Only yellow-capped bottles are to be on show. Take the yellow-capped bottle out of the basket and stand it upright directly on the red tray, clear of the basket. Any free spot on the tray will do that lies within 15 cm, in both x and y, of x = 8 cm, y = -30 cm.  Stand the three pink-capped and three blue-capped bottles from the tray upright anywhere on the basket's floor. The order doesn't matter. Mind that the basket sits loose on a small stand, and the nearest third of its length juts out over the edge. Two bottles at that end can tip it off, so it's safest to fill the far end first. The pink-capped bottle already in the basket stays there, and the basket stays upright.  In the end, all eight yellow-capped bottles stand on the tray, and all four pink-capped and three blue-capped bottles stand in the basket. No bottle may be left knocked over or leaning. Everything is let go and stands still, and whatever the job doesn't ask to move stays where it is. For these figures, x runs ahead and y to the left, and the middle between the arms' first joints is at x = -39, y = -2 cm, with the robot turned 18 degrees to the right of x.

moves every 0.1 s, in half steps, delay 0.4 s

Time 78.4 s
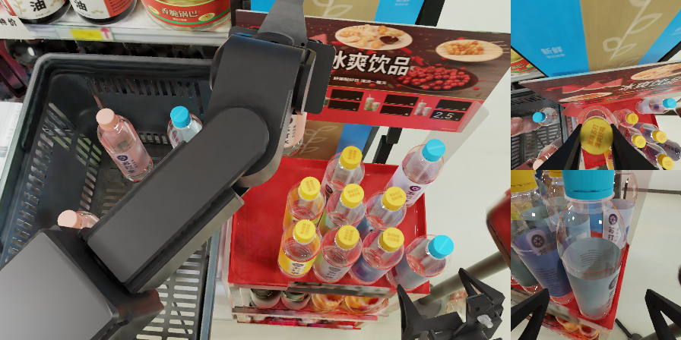C566 R565689289476534591597501526099e607700179 L508619335518576562597499474028e448590248

L492590500
L492590498
L494590498e498562506
L492590500e499564504
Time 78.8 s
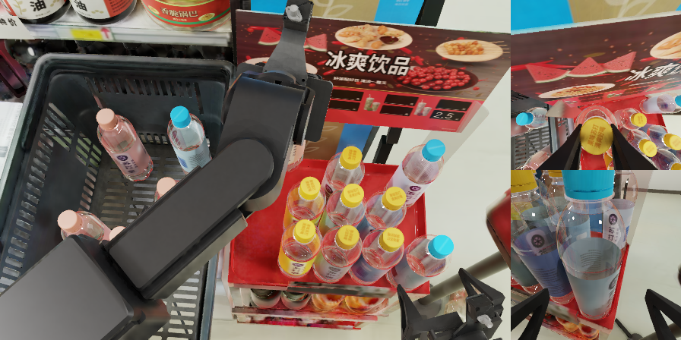C566 R565689289476534591597501526099e607700179 L508634336518576563597499474028e447599250

L496588499
L496556501
L493546502
L493544504
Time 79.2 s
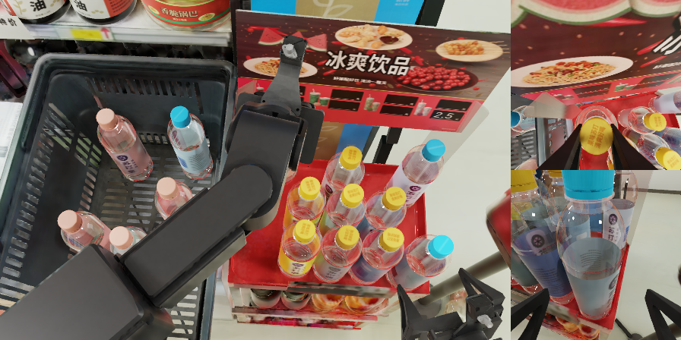C566 R565689289476534591597501526099e607700179 L508649335517576562597500474028e447608251

L491556502
L492548500
L489538503
L492528506
